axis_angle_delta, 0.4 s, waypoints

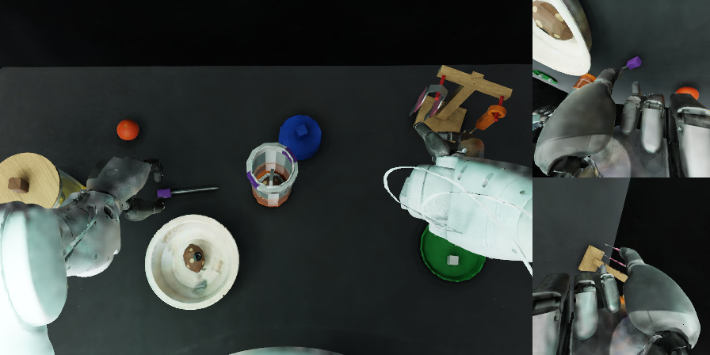R 515 -281 138, 62 33 -71, 15 84 52, 42, tips -56 -65 200, -52 -117 200, -26 -72 102, -8 -80 92, 10 -87 83. L 450 216 54, 4 -25 -97, 99 15 0, 31, tips -45 77 193, -44 115 193, -23 77 100, -6 82 91, 13 89 80. Camera 243 18 951, 24 -1 -97, -3 -100 0

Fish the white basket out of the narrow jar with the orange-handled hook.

right position: 0.0 -10.5 3.2; rotation: -0.73 -0.11 -0.68 23.6; gripper: 4.4; thumb: 0.0 0.0 0.0; index: 0.0 0.0 0.0; ring: 0.0 0.0 0.0
left position: 0.0 0.0 0.0; rotation: -0.51 0.84 -0.17 0.1; gripper: 3.3; thumb: 0.0 0.0 0.0; index: 0.0 0.0 0.0; middle: 0.0 0.0 0.0; ring: 0.0 0.0 0.0
